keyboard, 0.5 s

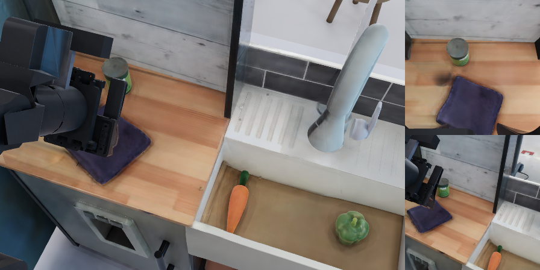R -162 555 332, 20 79 59, 95 -1 -31, 69. Camera 766, 0 86 51, 100 0 0

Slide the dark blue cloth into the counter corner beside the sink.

-
